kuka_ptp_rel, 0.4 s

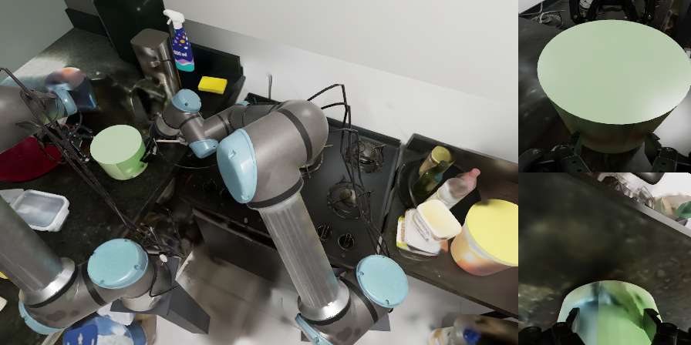R joints 130 -47 87 -155 -58 -48, 424 401 170, -6 64 -77, -100 -9 1, 71. L joints 124 -66 105 -107 -124 -54, 409 565 170, 6 -64 -77, -100 -9 0, 70. Camera -189 -38 1030, 54 4 -84, 6 -100 0

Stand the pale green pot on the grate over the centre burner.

R: PTP_REL {A1 0.00, A2 -1.43, A3 -0.42, A4 1.87, A5 0.00, A6 0.00}
R: GRIP(70.4)
L: PTP_REL {A1 0.07, A2 -1.46, A3 -1.02, A4 2.55, A5 0.02, A6 0.08}
L: GRIP(69.9)
